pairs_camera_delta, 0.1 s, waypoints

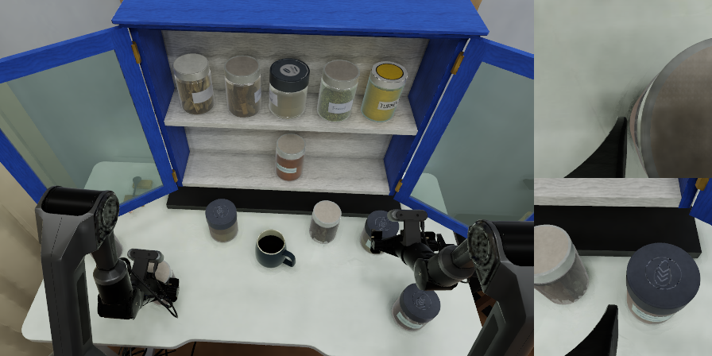R 315 138 899, 1 -19 98, 100 1 0, 96. L -277 266 925, 5 10 99, 99 8 -6, 86. Camera 965, 0 -62 -79

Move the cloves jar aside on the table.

R: position x=+0 y=-4 z=+26 rotation rx=+0.4 ry=-0.2 rz=+0.2 | L: position x=+0 y=+1 z=+0 grip=+14
